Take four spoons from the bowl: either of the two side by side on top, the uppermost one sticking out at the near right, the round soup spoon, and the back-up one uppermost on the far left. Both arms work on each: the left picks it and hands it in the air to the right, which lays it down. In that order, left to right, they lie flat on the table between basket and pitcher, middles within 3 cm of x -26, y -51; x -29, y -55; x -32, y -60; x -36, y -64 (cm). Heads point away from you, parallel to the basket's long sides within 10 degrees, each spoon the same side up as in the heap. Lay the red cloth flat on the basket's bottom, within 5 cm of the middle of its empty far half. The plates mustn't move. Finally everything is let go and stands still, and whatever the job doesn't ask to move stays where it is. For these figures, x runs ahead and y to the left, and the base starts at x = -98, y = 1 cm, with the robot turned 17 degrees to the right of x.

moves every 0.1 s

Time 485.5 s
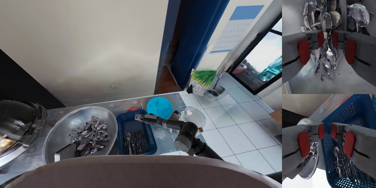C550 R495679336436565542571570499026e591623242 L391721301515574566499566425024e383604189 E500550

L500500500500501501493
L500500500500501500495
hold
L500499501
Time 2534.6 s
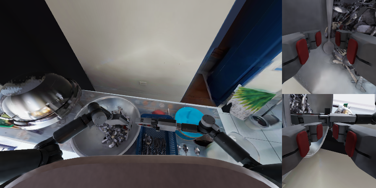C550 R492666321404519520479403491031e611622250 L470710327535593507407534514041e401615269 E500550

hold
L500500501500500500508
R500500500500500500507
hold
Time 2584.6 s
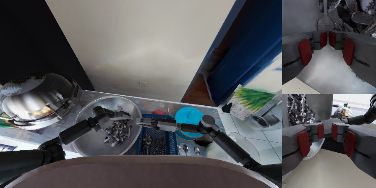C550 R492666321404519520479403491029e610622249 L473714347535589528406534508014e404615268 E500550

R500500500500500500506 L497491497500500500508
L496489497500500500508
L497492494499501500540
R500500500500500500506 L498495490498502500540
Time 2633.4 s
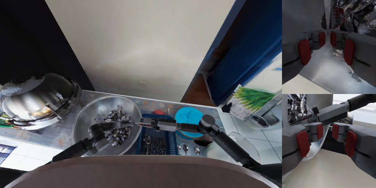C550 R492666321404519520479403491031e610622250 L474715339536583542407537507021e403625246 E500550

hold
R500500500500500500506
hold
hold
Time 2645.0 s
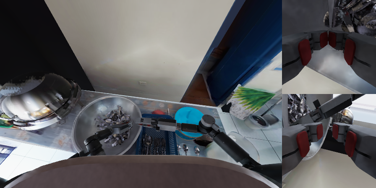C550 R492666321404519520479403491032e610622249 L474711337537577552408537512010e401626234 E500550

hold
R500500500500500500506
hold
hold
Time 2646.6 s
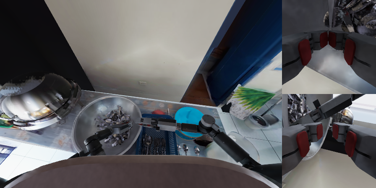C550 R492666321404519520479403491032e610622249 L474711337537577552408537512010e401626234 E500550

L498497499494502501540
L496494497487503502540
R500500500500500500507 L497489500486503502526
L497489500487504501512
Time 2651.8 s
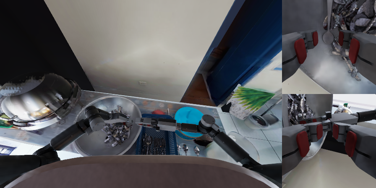C550 R492666321404519520479403491033e610622250 L470706335536591522407536506062e400619263 E500550

hold
L500500500500500500505
R501501500500500500505
R500500500
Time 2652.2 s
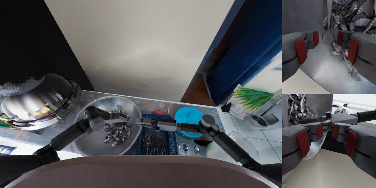C550 R492666321404519520479403491028e610622250 L470706335536591522407536506059e400619263 E500550

L500500500500501500505
hold
hold
L501500500500500500506
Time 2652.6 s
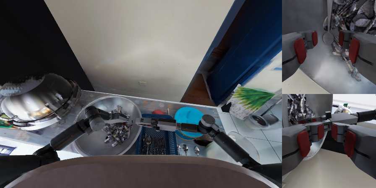C550 R492666321404519520479403491026e610622250 L471706335536591521407536507063e400619263 E500550

hold
hold
L500500500500500500507
hold
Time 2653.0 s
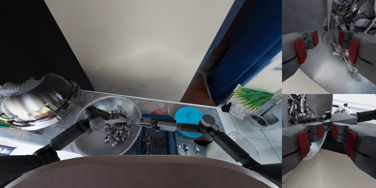C550 R492666321404519520479403491028e610622250 L471706335536591521407536507061e400619263 E500550

R500501500500500500505
R500501500 L500500500500500500507
hold
R501500500500500500506
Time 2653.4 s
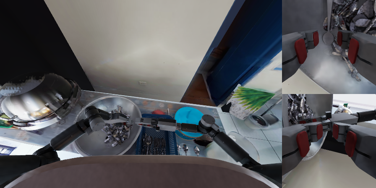C550 R492666321404519520479403491032e610622250 L471706335536591521407536507056e400619263 E500550

L500500500500500500506
hold
hold
L500501500500500500507
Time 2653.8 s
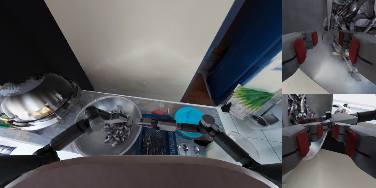C550 R492666321404519520479403491030e610622250 L471706335536591521407536507060e400619263 E500550

hold
hold
L500500500500500500506
hold
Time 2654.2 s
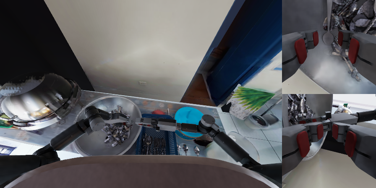C550 R492666321404519520479403491027e610622250 L470706335536591521407536507059e400619262 E500550

L501503502502500500462
R500500500500500500506 L502505503504500500465
L503506501504499499500
L502505502504499499500
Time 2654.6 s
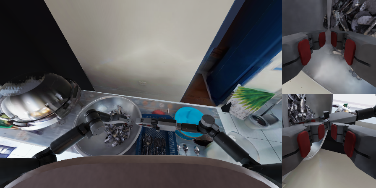C550 R492666321404519520479403491028e610622250 L471708337536589527407536508022e400620259 E500550

R500500500500501500507 L501505501504500500500
L501505501503500500500
L501504501502500500500
L501503501503500500500
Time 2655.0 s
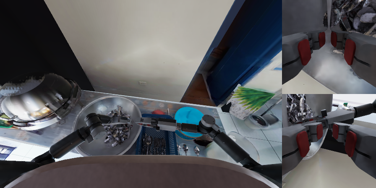C550 R492665322404518520479403491032e610622249 L472709338537588531407536510022e400622256 E500550

L501504501
L501504500502500500500
L501502501
R500500500500500500505 L500503500501499500500
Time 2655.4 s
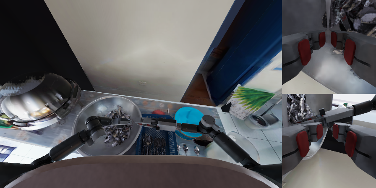C550 R492665322404518521479403491031e610622249 L472710338537587534407535511021e400623253 E500550

L501502501
L501502501502500500500
R500500500500500500506 L501502501502500500506
L500503500502500500500
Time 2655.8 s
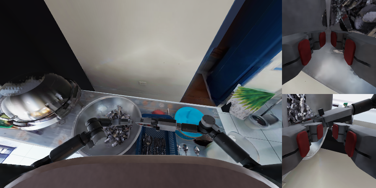C550 R492665322404518520479403491028e610622249 L473711339537586536407535511020e400623252 E500550

L500502501
R500501500500500500506 L501502501501500499500
L501502501502500499500
L500503500
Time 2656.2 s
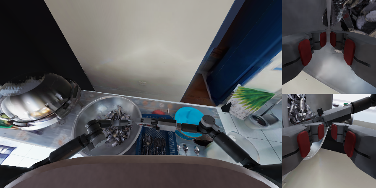C550 R492666321404518520479403491029e610622249 L473712339538584538407536512019e399624250 E500550

R500500500500500500505 L500503500501500500500
L501501501
hold
R500500500500500500505
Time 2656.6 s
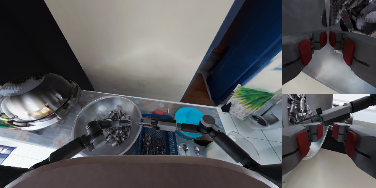C550 R492666321404518520479403491032e610622249 L473712339537584539407535513020e399624250 E500550

hold
hold
hold
hold
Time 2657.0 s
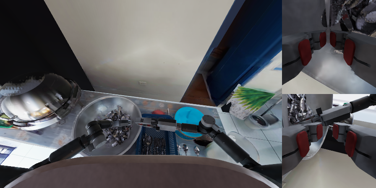C550 R492666321404518520479403491033e610622249 L473712339537584539407535513019e399624250 E500550

hold
hold
R500500500500500500506
hold
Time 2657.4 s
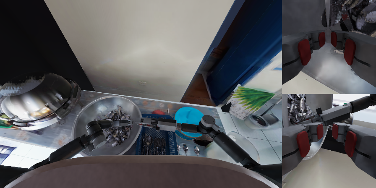C550 R492666321404518520479403491027e610622249 L473712339537584539407535513022e399624250 E500550

hold
R500500500500500500507
hold
hold
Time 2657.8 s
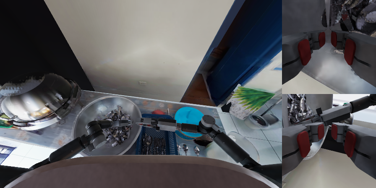C550 R492666321404518520479403491025e610622249 L473712339537584539407535513023e399624250 E500550

R500500500500500500505
hold
hold
hold
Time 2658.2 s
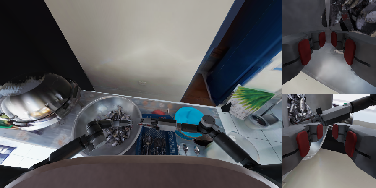C550 R492666321404518520479403491032e610622249 L473712339537584539407535513020e399624250 E500550

hold
hold
hold
hold
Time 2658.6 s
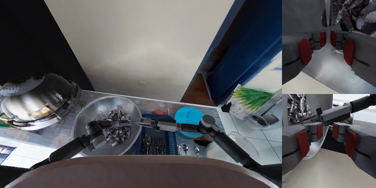C550 R492666321404519520479403491029e610622249 L473712339537584539407535513018e399624250 E500550

hold
L500500500500500500505
R500500500500500500505
hold
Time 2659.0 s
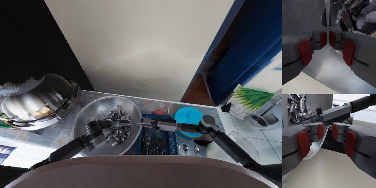C550 R492666321404519520479403491028e610622249 L473712339537584539407535513019e399624250 E500550

L500501500500500500505
hold
hold
hold
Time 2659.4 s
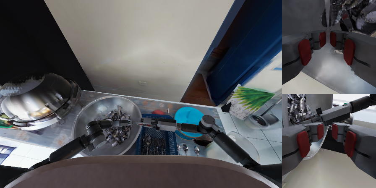C550 R492666321404519520479403491028e610622249 L473712339537584539407535513020e399624250 E500550

R500500500500500500505
hold
hold
R500500500500500500507 L500500500500500500505
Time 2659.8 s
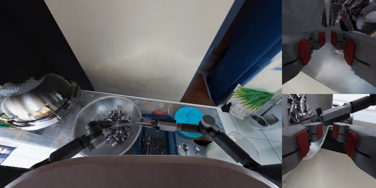C550 R492666321404519520479403491032e610622249 L473712339537584539407535513023e399624250 E500550

hold
hold
R500501500500500500505
hold
